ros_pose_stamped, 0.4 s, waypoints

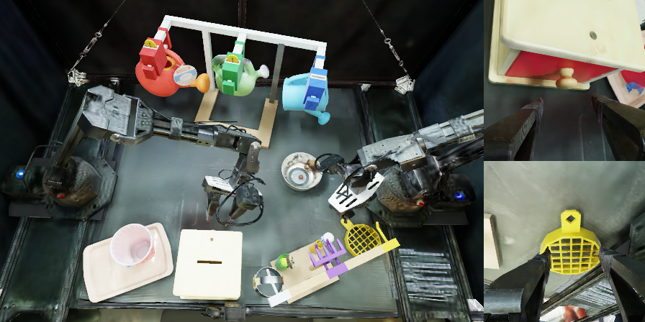R -78 -305 79, -20 -15 -97, 59 -81 0, 43. L -106 50 80, -70 36 -61, 1 86 51, 45. Camera -317 -1 840, 45 -1 -89, 2 -100 2
right_pose: {position: {x: -0.0783, y: -0.3054, z: 0.0789}, orientation: {x: 0.944, y: 0.305, z: -0.121, w: 0.039}}
right_gripper: {position: 0.0429}
left_pose: {position: {x: -0.1061, y: 0.0500, z: 0.0798}, orientation: {x: 0.098, y: -0.892, z: -0.244, w: 0.368}}
left_gripper: {position: 0.0450}

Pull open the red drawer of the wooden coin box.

right_pose: {position: {x: -0.0783, y: -0.3056, z: 0.0789}, orientation: {x: 0.944, y: 0.305, z: -0.121, w: 0.039}}
right_gripper: {position: 0.0441}
left_pose: {position: {x: -0.1252, y: 0.0596, z: 0.0652}, orientation: {x: 0.090, y: -0.892, z: -0.247, w: 0.367}}
left_gripper: {position: 0.0441}
